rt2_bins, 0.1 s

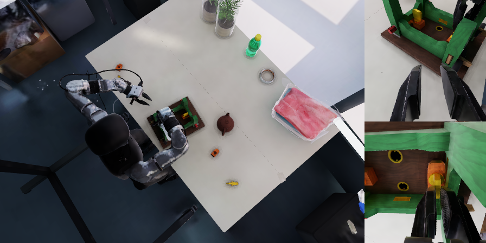R 219 16 61, 1 8 -100, -99 17 0, 7. L 219 147 101, 43 -76 -49, -87 -50 0, 23. Camera 107 -282 1257, 15 21 -97, 79 -61 -1

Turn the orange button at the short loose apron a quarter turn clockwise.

0 128 128 128 128 128 100 255 128 128 128 128 128 128 183
